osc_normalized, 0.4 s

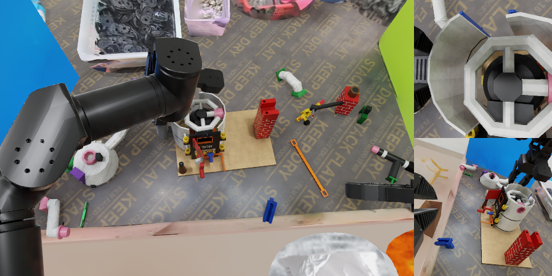R 308 -281 289, 23 77 -59, 28 -64 -72, 12. L 552 128 147, 0 26 -97, -99 -10 -2, 36. Camera 146 3 873, 42 0 -91, 0 -100 0

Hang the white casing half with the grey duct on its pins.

[0.000, 0.000, 0.000, 0.000, 0.000, 0.000, 0.74, 0.050, -0.054, -0.001, -0.002, 0.003, -0.193, 1.00]
